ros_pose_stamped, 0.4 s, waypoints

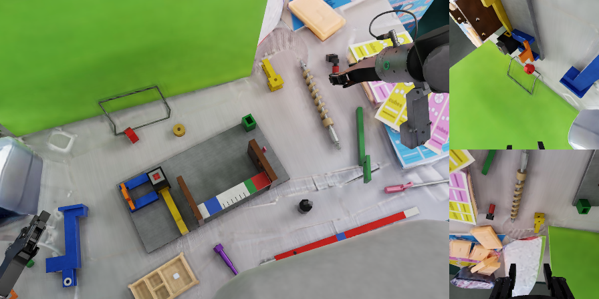R 422 -284 245, 50 8 -86, -16 99 0, 38. L 346 345 181, 79 -54 -28, 20 66 -72, 37. Camera 117 64 928, 32 -11 -94, -32 -95 0
right_pose: {position: {x: 0.4218, y: -0.2842, z: 0.2446}, orientation: {x: -0.077, y: 0.961, z: 0.021, w: 0.264}}
right_gripper: {position: 0.0380}
left_pose: {position: {x: 0.3461, y: 0.3451, z: 0.1806}, orientation: {x: -0.099, y: 0.793, z: -0.398, w: 0.450}}
left_gripper: {position: 0.0367}

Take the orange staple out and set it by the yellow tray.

right_gripper: {position: 0.0382}
left_pose: {position: {x: 0.3662, y: 0.3143, z: 0.1855}, orientation: {x: 0.128, y: 0.774, z: -0.405, w: 0.469}}
left_gripper: {position: 0.0375}
